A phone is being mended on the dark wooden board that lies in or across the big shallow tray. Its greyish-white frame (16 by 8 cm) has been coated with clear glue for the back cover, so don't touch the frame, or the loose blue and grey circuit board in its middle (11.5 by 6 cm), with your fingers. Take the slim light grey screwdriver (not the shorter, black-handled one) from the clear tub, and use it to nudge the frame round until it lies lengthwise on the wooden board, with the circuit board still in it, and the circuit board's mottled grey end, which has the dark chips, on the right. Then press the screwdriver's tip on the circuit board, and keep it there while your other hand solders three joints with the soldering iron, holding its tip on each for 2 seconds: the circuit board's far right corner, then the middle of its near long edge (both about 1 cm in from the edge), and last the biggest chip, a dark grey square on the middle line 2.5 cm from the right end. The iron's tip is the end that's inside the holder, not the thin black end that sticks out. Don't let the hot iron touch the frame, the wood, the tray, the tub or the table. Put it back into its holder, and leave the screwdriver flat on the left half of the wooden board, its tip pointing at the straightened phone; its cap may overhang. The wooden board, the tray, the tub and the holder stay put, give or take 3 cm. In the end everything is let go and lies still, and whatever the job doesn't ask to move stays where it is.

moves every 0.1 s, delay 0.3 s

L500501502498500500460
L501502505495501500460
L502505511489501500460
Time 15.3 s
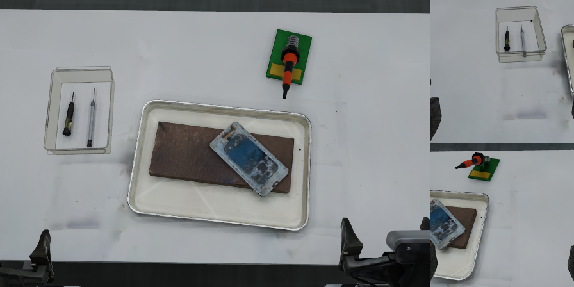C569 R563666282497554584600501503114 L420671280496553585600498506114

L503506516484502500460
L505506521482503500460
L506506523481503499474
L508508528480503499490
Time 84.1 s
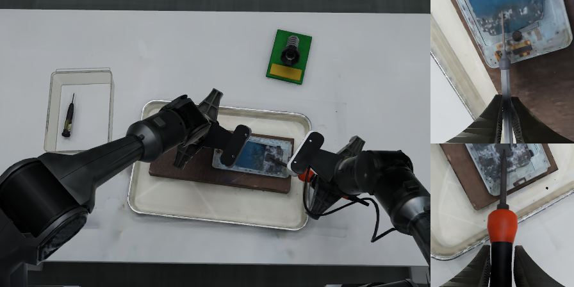C569 R547703308483596521554491583019 L497713335513595530456532416007

R500502497
R500502497
R500502497
R500501498
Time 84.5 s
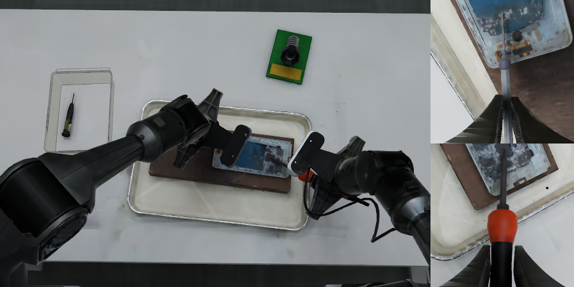C569 R547703308483596521554491583019 L497713335513595529456532416007

R500501498
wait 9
R500501499
hold
L499500500
hold
hold
hold
hold
R500501500499500499490
hold
hold
R500499501
R499497502501500500490 L500501500
R499494504 L500499501
R499490505503499501490 L501497502
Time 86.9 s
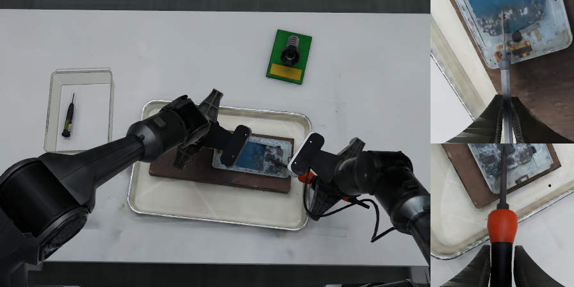C569 R547704307483596520555492583019 L497713335513595529456532416007

R499481507503500501490 L503494503501500499494
R499473509504501501490 L504491504501500498494
R503468514504506501490 L505488505502500497494
R507467518504511501490 L506485507503501497494
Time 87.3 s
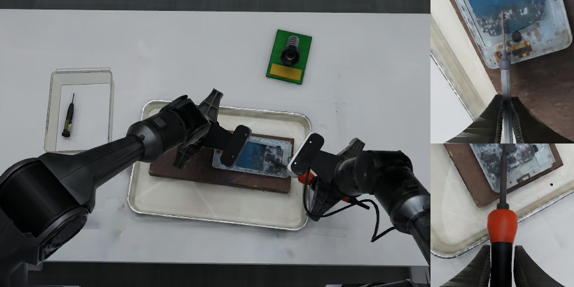C569 R547704307483597519555493583019 L497713335513595529456532416007

R512473523502518501490 L505483506502500496494
R514478526501522501490 L503482506500498496494
R513482529501524501490 L498484504496495494494
R511485529501525501490 L492486504492492493494
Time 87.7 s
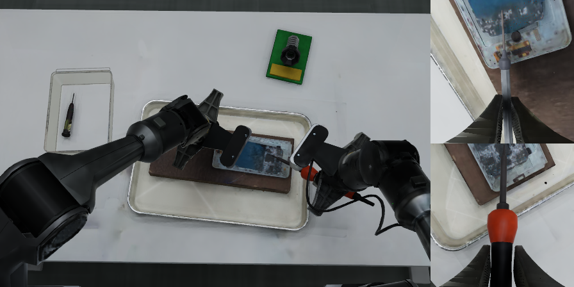C569 R548698308484597517559495581019 L497713335513595529456532416007

R507485531502526501490 L487489504489489490494
R504486531502526501490 L484493503486487489494
R498486533503526501490 L483496501485486488494
R493486533503526501490 L482499498484486488494
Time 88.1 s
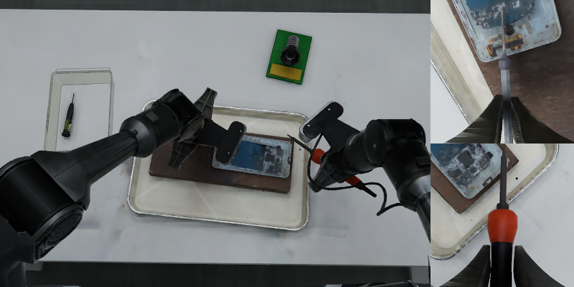C569 R552694315489598517576497564019 L494712334513596523460526412007

R486487534504526501490 L483501497485487488494
R482487534504526501490 L484501497485487488494
R477488535505526501490 L489503498488489490494
R475488536506526502490 L493505499491491491494
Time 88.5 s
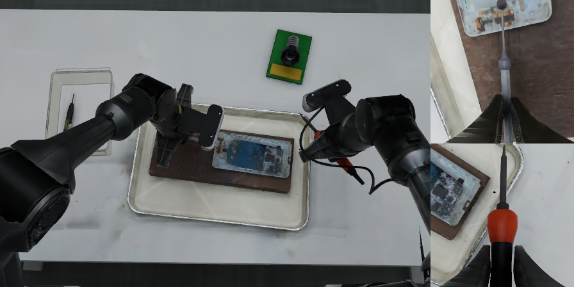C569 R551693323495598517592498540019 L487714333521598508477512404007

R471488536507525502490 L498506501495494494494
R470488536508525503490 L501504503498497496494
R478488527507517502490 L503500506501498497494
R481490526507515502490 L503497507502498497494
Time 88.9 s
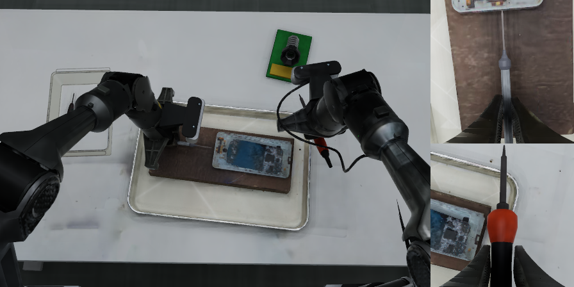C569 R544692333501598519599496514019 L482716331529596497488500401007

R483490525506513502490 L503496508502498498494
R483491526506513503490 L503495508502498498494
R487490520506509503490 L503495508502498498494
R491492519506506502490 L503495509503498498494
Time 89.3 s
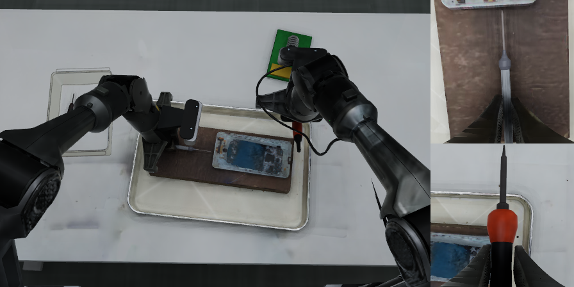C569 R537692340505598521600496494019 L481718330530595494489497401007

R494493518505504502490 L503495508503498498494
R495494519505503502490 L503495507
R495493518505503502490 L502496505
R495493517506503502490 L502496503
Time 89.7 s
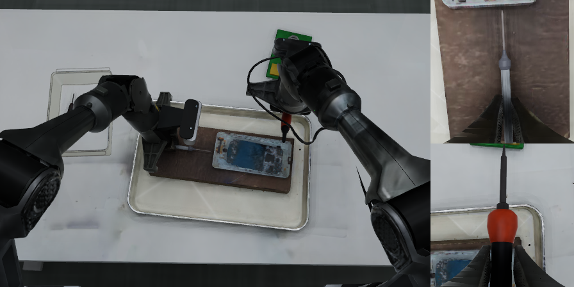C569 R534693344507597522599496484019 L481718330531595494490497401007

R496491514506502502490 L501497502
R497491515506501502490 L501497502
R497492517506500502490 L501498501
R497492517506500503490
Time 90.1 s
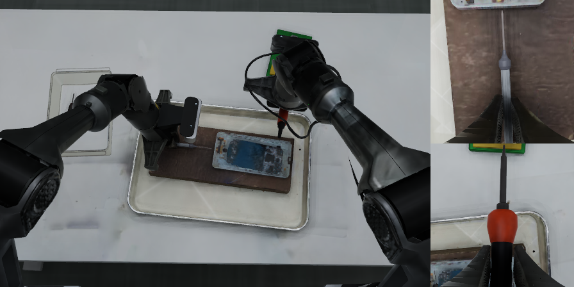C569 R534695347508597521598496481019 L482718331531595496490499400007

R497490515506500503490
R497488514507500503490
R497487514507500503490
R497487514507500503490
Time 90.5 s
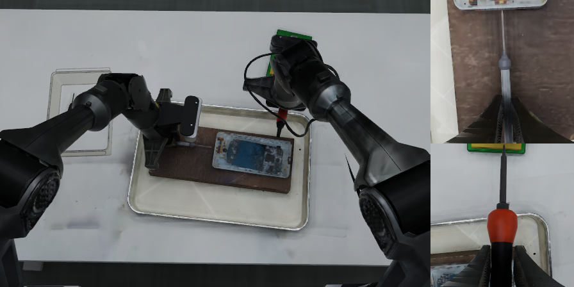C569 R534697348509598520598495481019 L482717332532595496490499400007

R497487513506500503490
R498489511505500502490
R499492507504500502490
R499495503
